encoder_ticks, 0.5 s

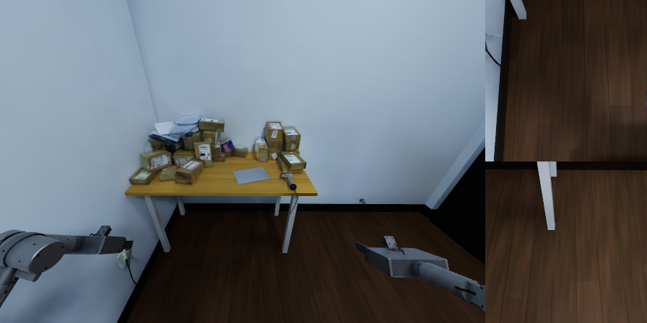R joints 60 -105 -67 -133 31 54 -10, 440 -453 118, 78 -2 -62, -2 -100 1, 78. L joints 94 112 -85 -136 7 93 -12, 439 437 125, 57 0 -82, -1 -100 0, 78. Torso joints 170. Base. Head 0 28. Camera 74 -2 657, 88 0 -48, 0 -100 0
2735,855,1281,540,2404,2661,1933,78,3120,3320,1077,502,2125,3106,1907,78,170,0,0,2048,2048,2368

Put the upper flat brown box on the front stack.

2735,855,1282,540,2404,2661,1933,78,3120,3320,1077,502,2125,3106,1907,78,170,24,-6,2037,2048,2368
